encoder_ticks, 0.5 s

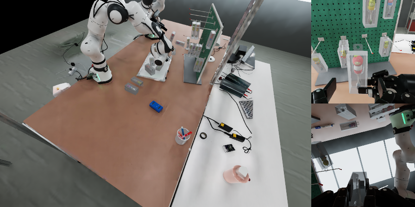R joints 25 30 10 -117 110 106 41, 422 29 250, -15 99 2, -97 -15 21, 26. L joints -11 24 -73 -117 87 90 -124, 364 26 345, 89 14 -44, 15 -99 -1, 77. Camera 851 -1152 876, -24 55 -80, 88 47 6
2329,2392,2158,714,3301,3253,2514,26,1924,2320,1221,718,3035,3075,638,77

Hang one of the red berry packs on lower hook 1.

2329,2385,2157,709,3296,3254,2515,0,1924,2317,1221,716,3035,3076,638,78
